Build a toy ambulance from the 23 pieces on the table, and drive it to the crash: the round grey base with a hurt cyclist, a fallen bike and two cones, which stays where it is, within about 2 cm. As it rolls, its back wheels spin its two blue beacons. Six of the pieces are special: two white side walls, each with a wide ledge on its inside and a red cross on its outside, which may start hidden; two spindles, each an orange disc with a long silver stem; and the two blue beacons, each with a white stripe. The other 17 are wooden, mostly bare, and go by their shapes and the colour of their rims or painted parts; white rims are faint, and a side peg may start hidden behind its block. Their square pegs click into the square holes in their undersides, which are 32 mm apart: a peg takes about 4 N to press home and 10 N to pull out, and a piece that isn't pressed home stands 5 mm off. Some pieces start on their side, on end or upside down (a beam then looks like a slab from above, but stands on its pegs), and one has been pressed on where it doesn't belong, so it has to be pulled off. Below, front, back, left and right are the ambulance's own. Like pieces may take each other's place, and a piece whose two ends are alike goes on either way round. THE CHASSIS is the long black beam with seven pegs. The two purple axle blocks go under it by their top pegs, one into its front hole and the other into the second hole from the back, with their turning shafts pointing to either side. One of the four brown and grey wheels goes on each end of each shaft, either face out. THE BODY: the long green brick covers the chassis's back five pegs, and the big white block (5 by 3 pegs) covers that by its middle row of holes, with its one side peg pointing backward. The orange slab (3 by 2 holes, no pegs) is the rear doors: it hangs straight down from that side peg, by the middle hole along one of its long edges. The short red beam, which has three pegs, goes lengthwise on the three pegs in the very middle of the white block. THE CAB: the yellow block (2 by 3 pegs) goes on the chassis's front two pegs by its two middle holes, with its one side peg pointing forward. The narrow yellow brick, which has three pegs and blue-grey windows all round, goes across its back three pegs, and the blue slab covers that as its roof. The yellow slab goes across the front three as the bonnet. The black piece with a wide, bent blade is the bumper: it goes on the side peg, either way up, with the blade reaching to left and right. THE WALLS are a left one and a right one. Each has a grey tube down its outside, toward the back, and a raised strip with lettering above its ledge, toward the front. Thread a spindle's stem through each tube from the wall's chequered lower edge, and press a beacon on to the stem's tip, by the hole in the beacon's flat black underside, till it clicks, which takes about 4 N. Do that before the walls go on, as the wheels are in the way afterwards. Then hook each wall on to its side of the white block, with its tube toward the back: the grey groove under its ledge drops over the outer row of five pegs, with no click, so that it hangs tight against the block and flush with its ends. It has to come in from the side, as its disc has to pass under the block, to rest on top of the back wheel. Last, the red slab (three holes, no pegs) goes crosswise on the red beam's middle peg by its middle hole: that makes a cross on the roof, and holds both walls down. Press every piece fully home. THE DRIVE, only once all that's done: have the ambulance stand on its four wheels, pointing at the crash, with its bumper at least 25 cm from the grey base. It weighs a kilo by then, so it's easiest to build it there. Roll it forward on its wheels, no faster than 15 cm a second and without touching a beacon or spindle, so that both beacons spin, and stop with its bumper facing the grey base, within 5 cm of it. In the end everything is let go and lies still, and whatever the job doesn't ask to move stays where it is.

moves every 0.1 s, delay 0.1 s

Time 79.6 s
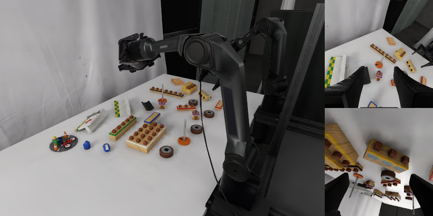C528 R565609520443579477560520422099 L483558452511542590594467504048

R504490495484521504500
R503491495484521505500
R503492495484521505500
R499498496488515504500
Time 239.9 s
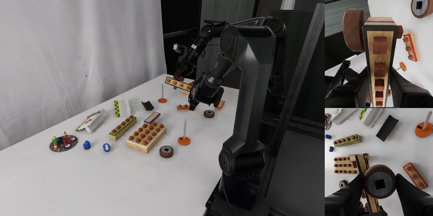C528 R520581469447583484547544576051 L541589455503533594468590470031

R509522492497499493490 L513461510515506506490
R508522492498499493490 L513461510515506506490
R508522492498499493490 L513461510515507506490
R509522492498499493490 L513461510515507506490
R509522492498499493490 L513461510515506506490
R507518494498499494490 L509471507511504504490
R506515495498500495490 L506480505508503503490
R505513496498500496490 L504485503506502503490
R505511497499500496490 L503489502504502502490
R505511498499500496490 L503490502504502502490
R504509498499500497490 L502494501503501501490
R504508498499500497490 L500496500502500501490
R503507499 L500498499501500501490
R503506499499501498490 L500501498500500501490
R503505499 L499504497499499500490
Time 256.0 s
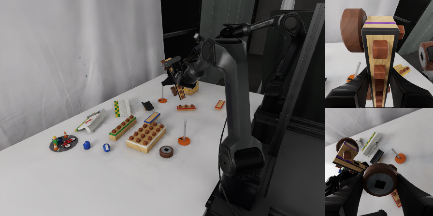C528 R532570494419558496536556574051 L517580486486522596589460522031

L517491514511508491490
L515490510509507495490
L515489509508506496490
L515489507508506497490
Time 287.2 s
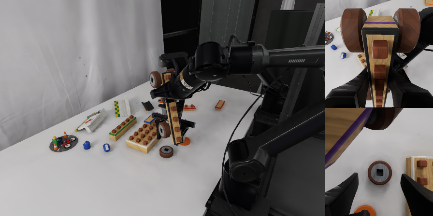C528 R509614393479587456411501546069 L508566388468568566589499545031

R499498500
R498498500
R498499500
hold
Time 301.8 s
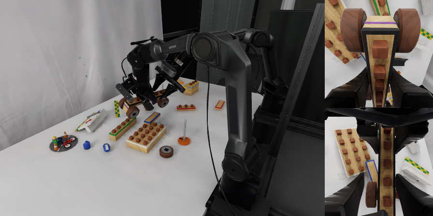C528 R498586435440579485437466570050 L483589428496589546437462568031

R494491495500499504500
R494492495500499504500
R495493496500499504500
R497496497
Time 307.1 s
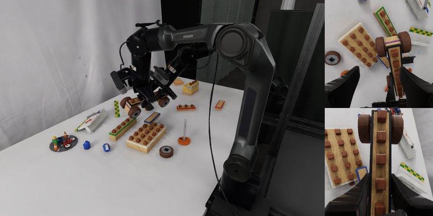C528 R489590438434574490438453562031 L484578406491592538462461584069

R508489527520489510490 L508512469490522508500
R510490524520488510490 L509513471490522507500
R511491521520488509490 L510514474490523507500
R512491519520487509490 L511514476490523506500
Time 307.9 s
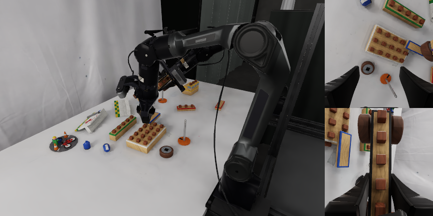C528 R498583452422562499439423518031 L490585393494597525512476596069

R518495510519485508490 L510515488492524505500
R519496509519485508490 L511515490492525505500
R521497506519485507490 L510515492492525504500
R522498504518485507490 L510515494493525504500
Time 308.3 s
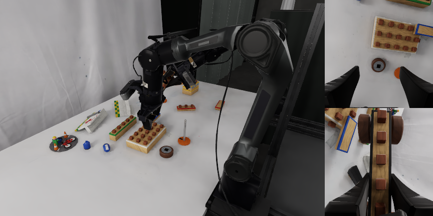C528 R504581455417556497445417491031 L494590391496598519537484591069

R523499502518484507490 L510515495493525503500
R524500500518484507490 L510516496493525503500
R526501499518484506490 L510516496493525503500
R527502497517484506490 L510517497493525503500
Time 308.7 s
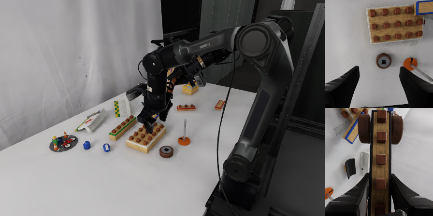C528 R511579456414551493453417469031 L497593390498599515558489581069

R528504496517483506490 L510518497493526502500
R529506494517483506490 L510519498493526501500
R531508492516482505490 L510520500493525501500
R533509490516482505490 L511521501493525500500
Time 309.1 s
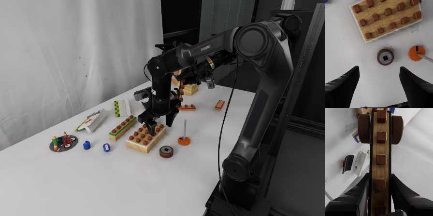C528 R522579455413547485469423444031 L501598391498600509580496560069

R534510488514482504490 L510522502493524500500
R532511487513483504490 L509521503494522500500
R526510489510487503490 L507518502495518500500
R516508493506492502490 L505519501496512500500
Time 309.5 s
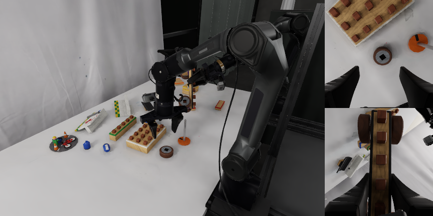C528 R532581451414545475484431429031 L505603392499600504592499540069

R507505497503496501490 L503520500497508499500
R502504500 L502521499497505499500
R501504500 L502519498498504499500
R501505500 L502516498498503499500
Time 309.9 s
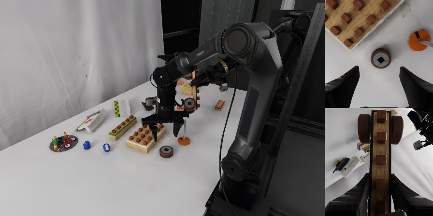C528 R534581450414544473488433427031 L505607393500600503594499535069

R501505500 L502515498498503499500
R501505500 L501515498498503499500
R500504500 L502515498498503500500
R500503500 L502513498498502500500
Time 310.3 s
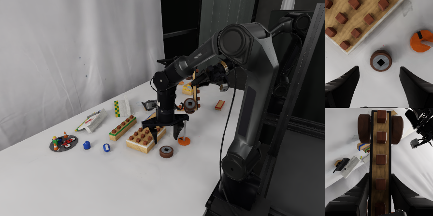C528 R534582450414544473488433427031 L505610394500600503594499533069

R500503500 L502510497
R500502500 L501508497
R499502500 L501506496
L501506496
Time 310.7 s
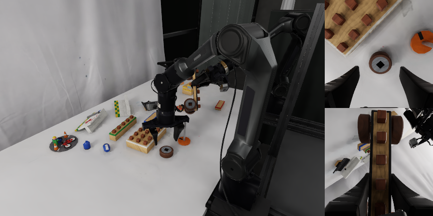C528 R534582450415544473488433427031 L505611394499600503594500533069

L502506496
L502506496
L501505497
L501503498
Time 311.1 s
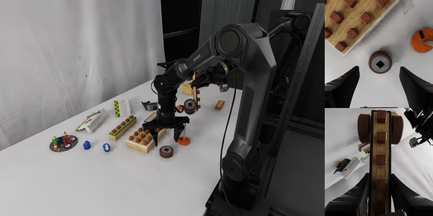C528 R534582450415545473488433427031 L506612393500600502595499532069

hold
hold
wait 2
L500507500
L500515500
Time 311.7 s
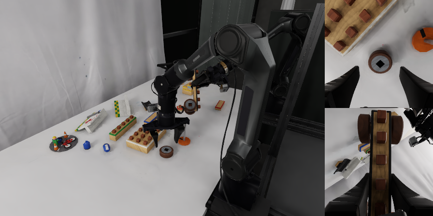C528 R534582450415545473488433427031 L506613393500600501595499532069

L501513500
L501514500
L500513500500501499500
L500513500
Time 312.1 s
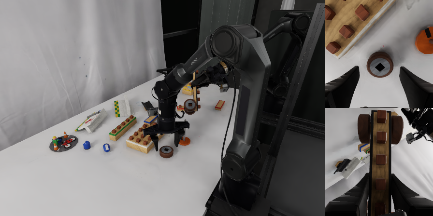C528 R534582450415545473488433427031 L506618393500600501595500532069

L500509500
L500507500
L500507500
L500508501
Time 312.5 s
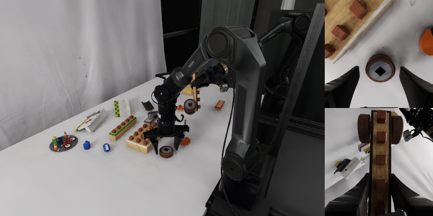C528 R534582450415545473488433427031 L506621392500600500595499530069

L500509501
L500509501
L501506501
L501503501
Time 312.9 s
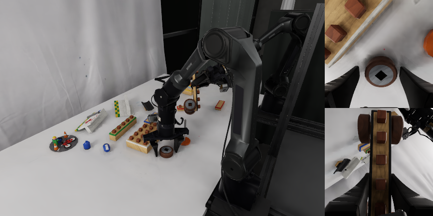C528 R534582450415545473488433427031 L506624392500600500595500530069

hold
hold
hold
hold
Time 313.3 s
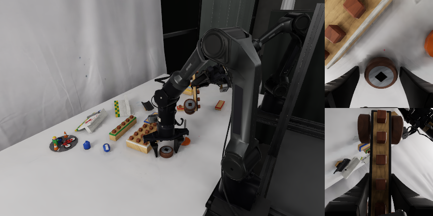C528 R534582450415545473488433427031 L506624393501600500595499530069

L501500500500499500460
L500500500500499500460
L500500500500499500460
L500500500500500500460
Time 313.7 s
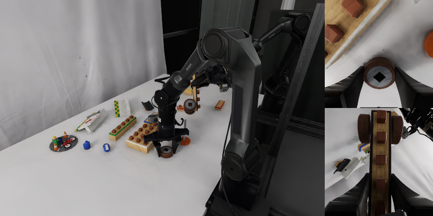C528 R534582450415545473488433427031 L506624393501600501595499531051

L500500500500500500460
L500500500500500500460
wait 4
R501500499 L499486500
R501499497499500500490 L497472499501499501490
R500499498 L497460507504499502490
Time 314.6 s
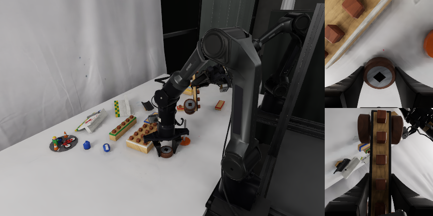C528 R534582450415545473488433427031 L506622393501600501595499531051

R500500499 L498454513506498502490
L499456517507497502490
L501457521509496501490
L503457524510496500490
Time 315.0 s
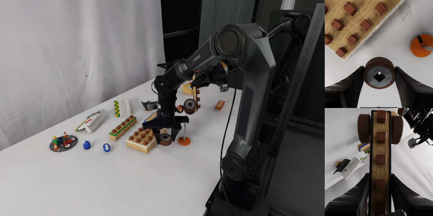C528 R534582450415545473488432427031 L505609397498600508595499533051

L504457527512496500490
L504467520509497500490
L505467520509497499490
L506464522510496499490
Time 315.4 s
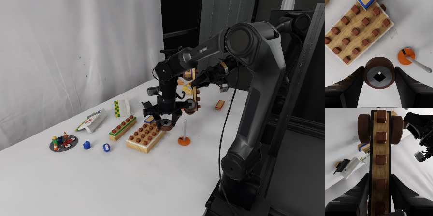C528 R534582450415545473488432427031 L506600404498599517594496535051

L507459527513496499490
L506467521510497499490
L508467521510497499490
L509464523511497498490
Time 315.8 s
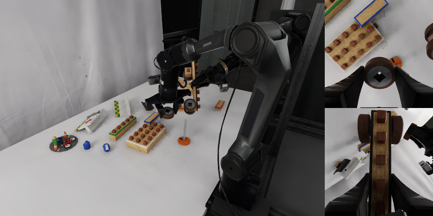C528 R534582450415545473488432427031 L508591411499596527592491538051

L511458527514497497490
L509466521511498498490
L511466521511497497490
L514465522512497496490
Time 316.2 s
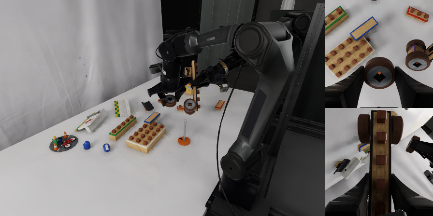C528 R534582450415545473488432427031 L510582419500592538591483539051

L516460526515496495490
L513468519512498497490
L515468520512497495490
L517466523514496494490
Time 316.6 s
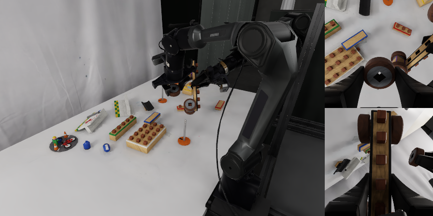C528 R534582450415545473488432427031 L514574425504587549588474539051

L517464524514496493490
L521463526516494491490
L523464527517493490490
L517471521514494492490
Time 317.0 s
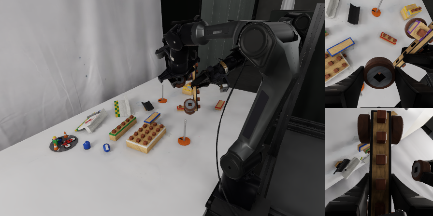C528 R534582450415545473488432427031 L521566433509579561582460540051

L518481517513493490490
L519489514511491488490
L517492510509492489490
L511497510506495493490
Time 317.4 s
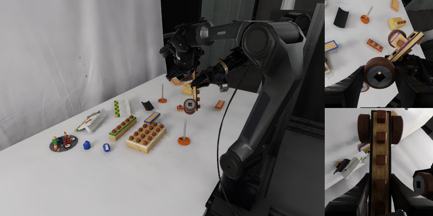C528 R534582450415545473488432427031 L526564437513572568575448541051

L506500509504497497490
L504502509503498498490
L503503508502498499490
L502504507
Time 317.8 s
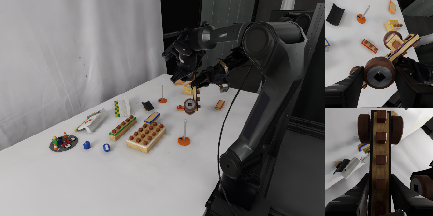C528 R534582450415545473488432427031 L528565440514569572570442542051

L501505507501498499490
L501505507
L502505507
L501503506501499499490
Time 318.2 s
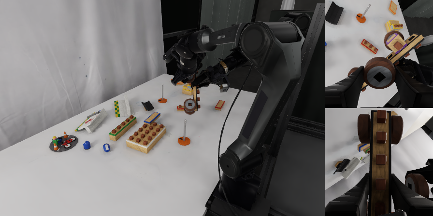C528 R534582450415545473488432427031 L529568442513568572569442543051

L501500504
L500498502
L500498501
L500497501
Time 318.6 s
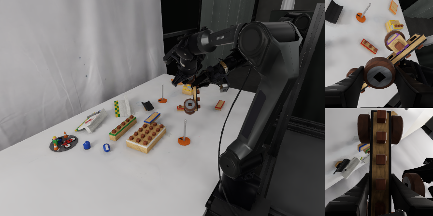C528 R534582450415545473488432427031 L529569442514568572568441543051

L500497501
L500497501
L500498501
L500498501
L500498501
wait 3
L501494506503496500490
L502489512505491500490
L502485517507487499490
L502483517508486499490
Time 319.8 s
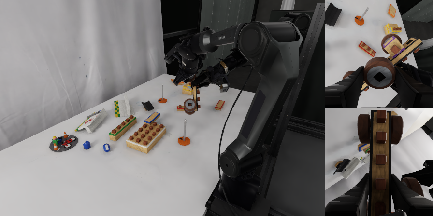C528 R534582450415545473488432427031 L530567446509565575565439545051

L501482517509486500490
L501480517509486500490
L500487513506490501490
L499492509504494501490
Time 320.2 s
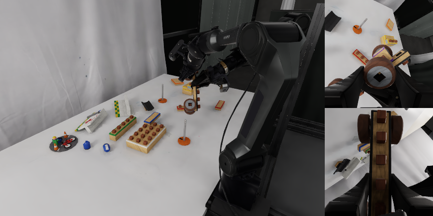C528 R534582450415545473488432427031 L532563452499559581558435549051

L498496504502498501490
L498497502
L498499501
L498499501
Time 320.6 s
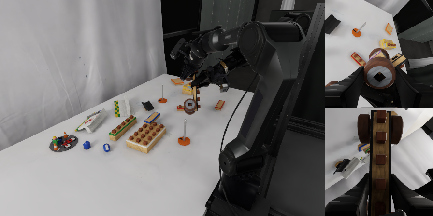C528 R534582450415545473488432427031 L532562453497558582558434549051

L498499501
L498499501
L498499501
L498500501
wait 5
L499502502500500501490
L499505504500499502490
L499506505
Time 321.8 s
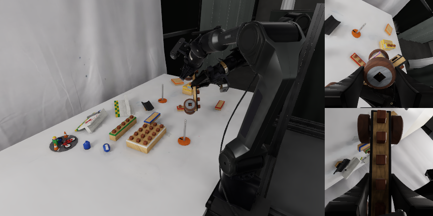C528 R534582450415545473488432427031 L531562453496557582558435549051

L500507505
L501507504
L502506503
L500505505
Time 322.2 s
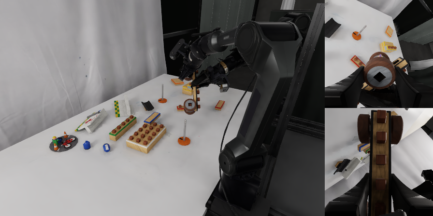C528 R534582450415545473488432427031 L530563455494557582559435549051

L498504506
L494502507
R500499498 L492501506
R501498496 L492499505
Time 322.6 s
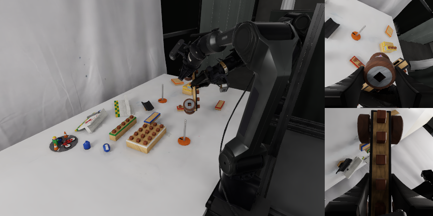C528 R534583451415545475485432428031 L530564457496557582559436548051

R501498495 L492499503
R501498495 L492499502
R501498495501497501490 L492499502
R501498495 L492499502497502497490
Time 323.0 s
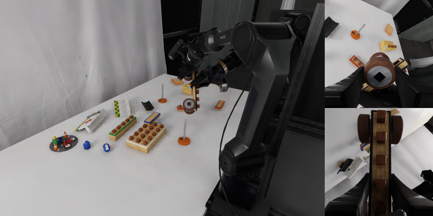C528 R534583451414545475484432429031 L530564457497558581560436548051

R501498496 L493499501493506494490
R500498496 L494499500491509492490
R500498496 L495498499490510491490
R500498497 L496499499494506494490
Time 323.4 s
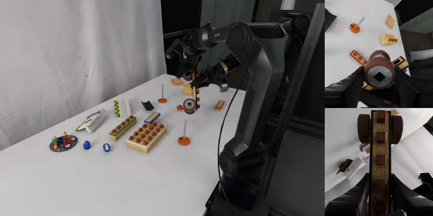C528 R534583451415545474485432429031 L530564457508565576559436549051

L497500498497502497490
L498500499
L499501499
hold
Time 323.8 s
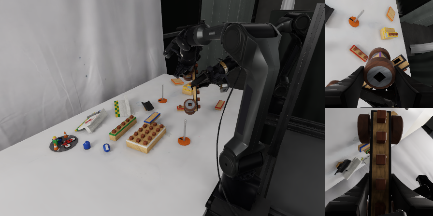C528 R534582450415545473487432428031 L530564457514568572559436549051

hold
hold
hold
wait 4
R499496498500499502490 L501503501499500499490
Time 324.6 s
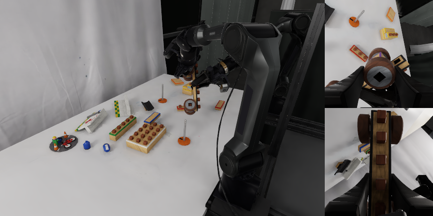C528 R534582450415545473487432428031 L530564457513567573559436549051

R499492495500498503490 L504506503498500498490
R498487491500496505490 L504509503498501498490
R498483488499495507490 L504511503497501498490
R497478485499494508490 L504513502497501498490
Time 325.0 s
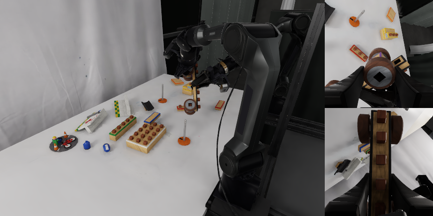C528 R534582450415545473488432428031 L530565457513567573558435550051

R497474483499493510490 L504515502496501498490
R497475484499493509490 L503514502496501498490
R497476485499493509490 L503514502497501498490
R497476485499494509490 L503514502497501499490
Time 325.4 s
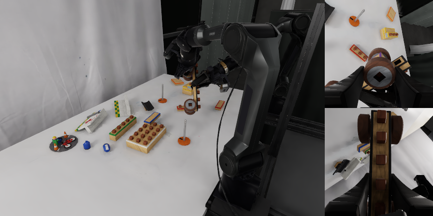C528 R534582449415545472488432428031 L530565457514568572558435550051

R497476485499494509490 L503514502496501498490
R497476485499493509490 L503514502496501498490
R497476485499493509490 L504514502496501498490
R497482489499496507490 L502510502497501499490
R498486493499497505490 L501508502498501499490
R498489496499498504490 L500506501
R499492497499499503490 L499505501499500500490
R498492498 L500504501
R499495500499500502490 L500503502
R500497501499500501490 L500502502
R500499503499501500490 L500501501
R500501504499502499490 L500499502500501500490
R500502505
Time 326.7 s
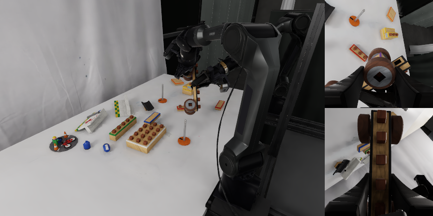C528 R534582449415545472488432428031 L530565457514568573557435550051

R500502505
R500502505
R500501505
R500501504
R500502504
R501502503
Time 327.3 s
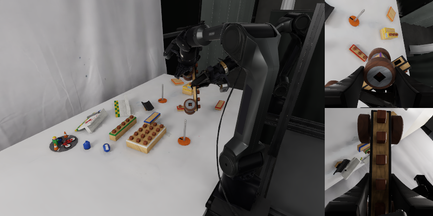C528 R534582450415545473488432428031 L530565457514568572557435550051

R501501503
R501501502
R501502502
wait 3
L500500499500500500519
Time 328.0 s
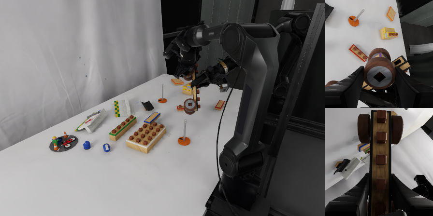C528 R534582450415544473488432428031 L530565457514568572558435550051

L500500499500500500519
L500500499500500500516
hold
R499501502
